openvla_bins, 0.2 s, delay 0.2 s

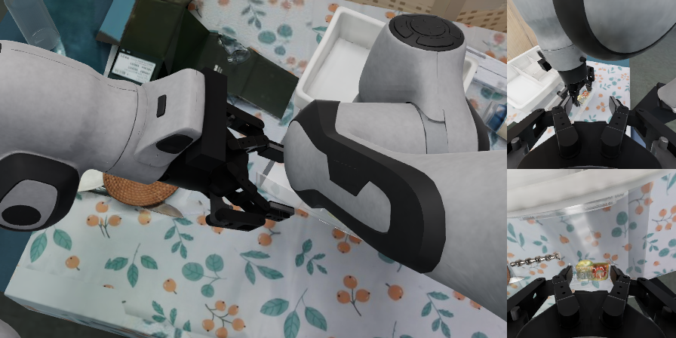R 137 58 760, -7 57 82, 80 52 -30, 61. L 30 15 610, 79 27 55, 0 90 -44, 62. Camera 862, 0 -44 -90

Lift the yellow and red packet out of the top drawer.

128 127 127 128 129 129 63 128 128 128 128 128 128 186
